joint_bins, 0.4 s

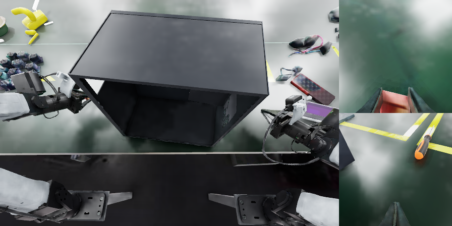R joints -32 86 21 20 -55 -36, 310 -339 67, 78 49 -40, 51 -86 -5, 0. L joints 22 104 46 1 40 41, 390 354 30, 63 -43 -64, -53 -84 4, 25. Camera 54 6 554, 45 1 -89, 2 -100 0

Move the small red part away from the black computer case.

112 145 109 167 100 120 0 130 141 120 148 129 129 145
